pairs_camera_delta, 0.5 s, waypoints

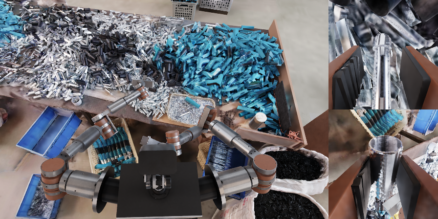R -88 185 1055, -47 1 88, -81 -42 -42, 21. L -140 -211 1459, 8 -22 97, 99 11 -6, 31. Camera 1222, 0 -51 -86

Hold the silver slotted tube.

R: position x=+0 y=+0 z=+0 rotation rx=+0.1 ry=+0.0 rz=+0.1 grip=-21 | L: position x=+0 y=+3 z=+10 rotation rx=+0.1 ry=-0.1 rz=+0.0 grip=+1
